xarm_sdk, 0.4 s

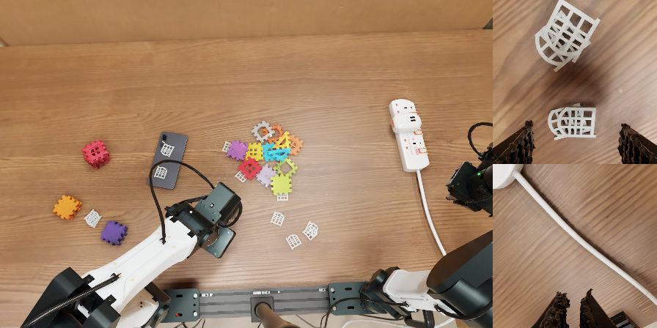R 202 -427 144, -1 1 -100, -67 -75 0, 6. L 156 116 41, 6 -7 -100, -57 -82 2, 53. Camera 33 32 908, 33 0 -94, -4 -100 -1
right.set_servo_cartesian([202.3, -426.9, 144.0, 179.8, 0.8, -41.7])
right.set_gripper_position(59)
left.set_servo_cartesian([155.8, 115.5, 41.4, 178.6, -5.3, -34.7])
left.set_gripper_position(529)

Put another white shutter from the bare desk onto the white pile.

right.set_servo_cartesian([202.2, -426.9, 143.9, 179.8, 0.8, -41.8])
right.set_gripper_position(48)
left.set_servo_cartesian([157.2, 114.2, 33.7, 179.4, -5.4, -34.0])
left.set_gripper_position(530)
